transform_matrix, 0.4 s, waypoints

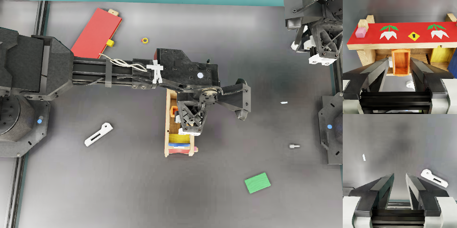R 175 -270 152, -1 21 -98, 100 1 -1, 17. L 21 3 94, -1 21 -98, -100 0 1, 29. Camera -173 14 812, 25 2 -97, 3 -100 -1
right matrix: -0.006 1.000 -0.007 0.175 0.978 0.007 0.210 -0.270 0.210 -0.005 -0.978 0.152; gripper: 0.017
left matrix: -0.002 -1.000 -0.011 0.021 -0.977 0.000 0.214 0.003 -0.214 0.011 -0.977 0.094; gripper: 0.029

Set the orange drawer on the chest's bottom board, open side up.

right gripper: 0.018
left matrix: -0.001 -1.000 -0.009 0.022 -0.992 0.000 0.128 0.005 -0.128 0.009 -0.992 0.084; gripper: 0.000
